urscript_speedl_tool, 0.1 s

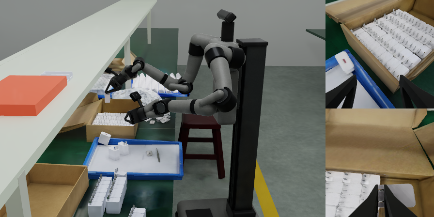R -315 644 2041, -75 66 -3, -5 -1 100, 7. L -158 677 1723, -66 45 61, 68 -1 74, 54. Camera 835, 0 34 94, 100 0 0

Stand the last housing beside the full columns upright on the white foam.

speedl(in_tool([-0.080, -0.228, -0.086, 0.69, -0.05, -0.58]), a=5) # right
rq_move(255) # right
speedl(in_tool([0.052, 0.133, 0.101, 0.00, 0.00, 0.00]), a=5) # left
rq_move(100) # left
